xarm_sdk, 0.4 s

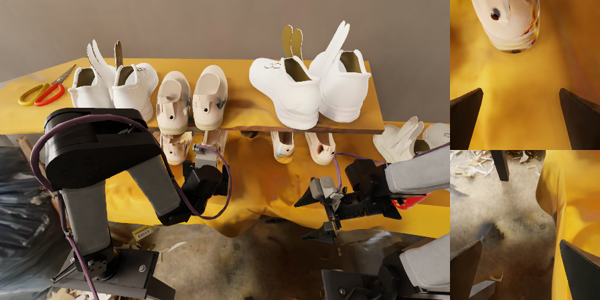R 159 -164 56, -8 90 -43, 100 8 -1, 87. L 293 111 35, 92 -3 -40, -5 -100 -4, 86. Camera -80 -5 609, 65 10 -76, 11 -99 -4
right.set_servo_cartesian([159.2, -163.6, 55.8, -179.1, -64.5, 93.8])
right.set_gripper_position(848)
left.set_servo_cartesian([292.8, 111.3, 34.8, -174.7, -66.5, -7.9])
left.set_gripper_position(840)

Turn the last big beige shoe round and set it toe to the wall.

right.set_servo_cartesian([157.4, -168.5, 54.0, -178.5, -63.4, 93.0])
right.set_gripper_position(850)
left.set_servo_cartesian([273.7, 123.7, 53.4, -177.9, -69.1, -1.3])
left.set_gripper_position(848)
